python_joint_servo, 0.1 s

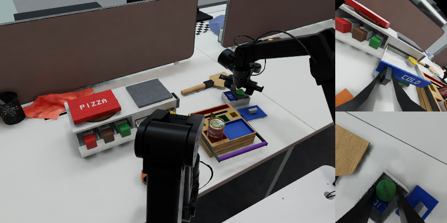R joints 9 128 102 -53 26 69, 475 -290 38, 23 -39 -89, -87 -49 -1, 41. L joints -41 109 17 83 -42 -32, 339 154 68, 98 0 -19, 8 -89 44, 19. Camera -113 349 631, 68 -35 -65, -45 -89 0
right.servo_j([0.149, 2.237, 1.779, -0.924, 0.453, 1.202])
right.gripper.move(0.041)
left.servo_j([-0.716, 1.901, 0.303, 1.449, -0.731, -0.551])
left.gripper.move(0.019)

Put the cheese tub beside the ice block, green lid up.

right.servo_j([0.148, 2.247, 1.763, -0.900, 0.451, 1.197])
right.gripper.move(0.000)
left.gripper.move(0.000)
